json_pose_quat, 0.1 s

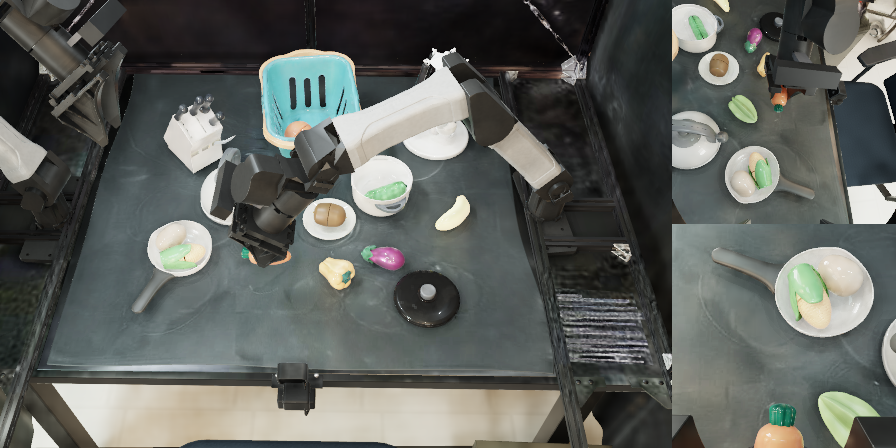R -149 52 86, 3 55 -83, 100 -7 -1, 30. L -78 271 310, -26 -64 -73, -96 10 25, 52. Camera -828 -54 1036, 62 -1 -79, -2 -100 0
{"right": {"position": [-0.149, 0.052, 0.086], "rotation": [0.201, -0.699, -0.653, -0.209], "gripper": 0.030}, "left": {"position": [-0.078, 0.271, 0.310], "rotation": [0.340, 0.654, -0.660, 0.145], "gripper": 0.052}}

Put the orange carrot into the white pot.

{"right": {"position": [-0.089, -0.009, 0.114], "rotation": [0.233, -0.655, -0.695, -0.183], "gripper": 0.024}, "left": {"position": [-0.078, 0.272, 0.310], "rotation": [0.340, 0.655, -0.659, 0.145]}}
